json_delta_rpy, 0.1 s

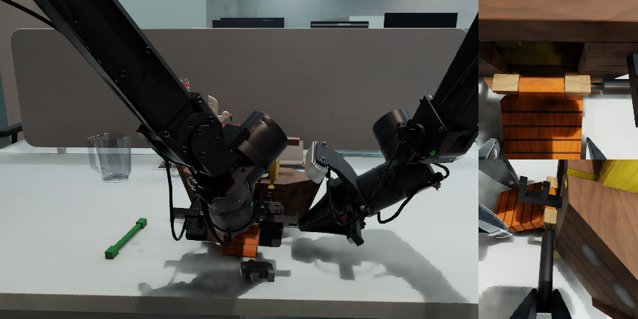R 391 -100 39, 25 79 -56, 96 -14 24, 10. L 362 3 24, 68 -9 -72, -13 -99 -1, 59. Camera -223 -18 306, 96 4 -26, 4 -100 0

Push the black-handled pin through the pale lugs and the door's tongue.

{"right": {"position": {"x": 0.1, "y": 1.1, "z": 0.1}, "grip": 0.00}, "left": {"grip": 0.67}}
